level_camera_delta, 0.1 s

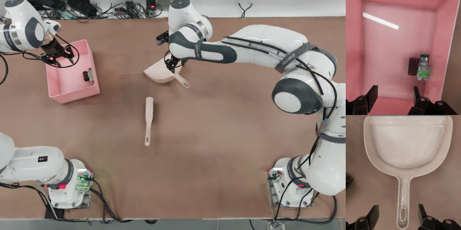R 20 877 591, -1 100 -9, 74 7 66, 62. L -552 877 618, 4 100 -5, 92 -2 39, 56. Camera 1044, -1 93 36, 100 1 0

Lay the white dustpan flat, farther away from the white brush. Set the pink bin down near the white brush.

R502514506503502493499 L427492489505508498499
